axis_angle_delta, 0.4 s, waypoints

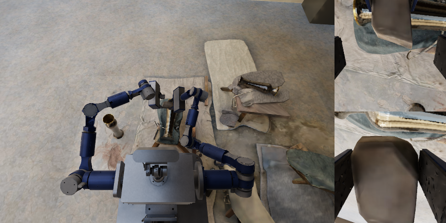R 541 -55 444, 25 41 -88, -96 0 -27, 50. L 523 13 519, 25 -25 -93, -97 0 -26, 76. Camera -120 -44 1502, 50 1 -87, 0 -100 -1

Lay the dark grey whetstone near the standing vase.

right position: 0.1 0.7 0.3; rotation: 0.39 0.92 0.04 0.8; gripper: 0.9
left rotation: -0.27 -0.61 0.74 0.1; gripper: 7.7
